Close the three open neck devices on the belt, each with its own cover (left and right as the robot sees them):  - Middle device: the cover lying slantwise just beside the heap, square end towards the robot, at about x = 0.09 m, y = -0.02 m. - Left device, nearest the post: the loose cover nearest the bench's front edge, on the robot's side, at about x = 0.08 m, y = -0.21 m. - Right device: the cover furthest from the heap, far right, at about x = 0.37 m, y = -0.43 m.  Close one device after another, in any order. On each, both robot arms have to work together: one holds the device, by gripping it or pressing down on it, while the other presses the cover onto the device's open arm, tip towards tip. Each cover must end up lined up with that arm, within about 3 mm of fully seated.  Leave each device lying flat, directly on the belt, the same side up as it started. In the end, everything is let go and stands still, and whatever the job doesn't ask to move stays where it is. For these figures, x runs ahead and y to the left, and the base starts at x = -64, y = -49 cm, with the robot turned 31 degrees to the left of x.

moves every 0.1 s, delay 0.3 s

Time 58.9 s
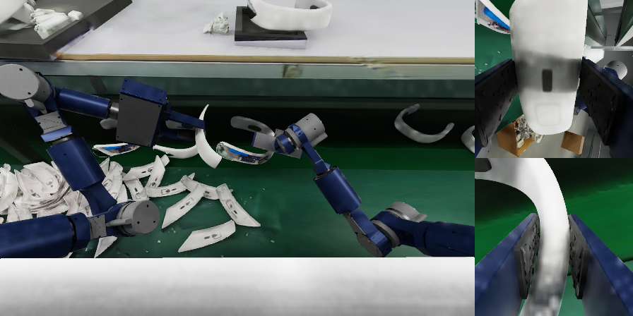C551 R532645380509576564595512472020e574612287 L474591347587546514547412500048e437601292 E500552

R489483473492521509490 L505495505503498506490
R489483473492521509490 L505495505503498506490
R489483473492520509490 L505495505504498505490
R489483474492520509490 L505495504504498505490
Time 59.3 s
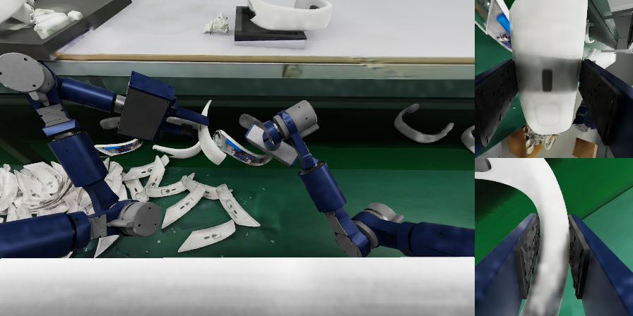C551 R529638366518584551579518442020e560608286 L477590349582553519555416497048e438600293 E500552

R489484474491521509490 L506497505503498505490
R489484473491521509490 L508499506503499505490
R490483473492521509490 L514507507502499504490
R489483473492520509490 L520514508
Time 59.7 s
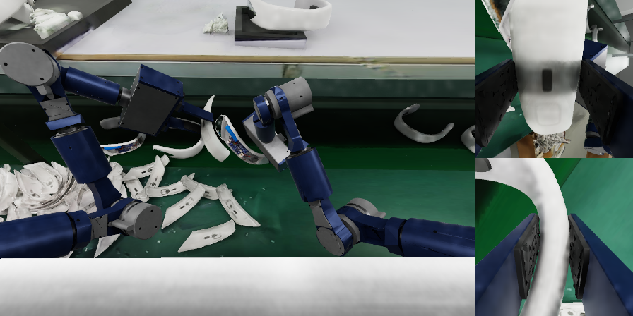C551 R525631355520592534553519417020e548599285 L479588351577559524562421494048e439598293 E500552

R491487479493515507490 L524518508
R494490485495511505490 L525521509
R497495492498506503490 L520517507
R499499498 L515512505
